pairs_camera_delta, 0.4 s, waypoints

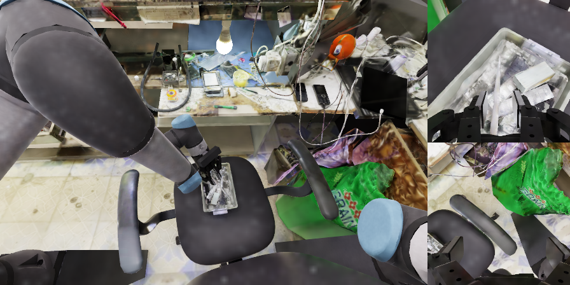R 489 -121 378, -3 54 84, 80 52 -31, 85. L 7 154 762, 41 80 44, -71 58 -39, 27. Camera 561, 3 -51 -86

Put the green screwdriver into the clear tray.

R: position x=+0 y=+0 z=+0 | L: position x=+12 y=-32 z=-6 rotation rx=+1.1 ry=-3.6 rz=-1.5 grip=+1
